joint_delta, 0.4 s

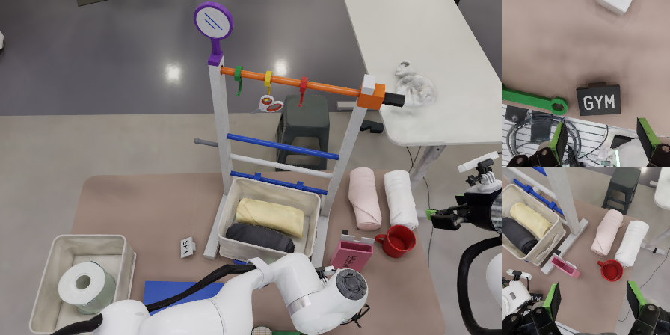R joints 20 -51 -20 -125 -5 109 -20, 396 -444 459, 52 24 -82, 42 -91 0, 82. L joints -64 27 -6 -94 3 121 -88, 235 -225 65, -1 0 -100, 31 -95 0, 83. Camera 3 -10 1233, 55 0 -84, -1 -100 0

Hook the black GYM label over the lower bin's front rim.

R500500500500500500500501 L498512502482504532498499
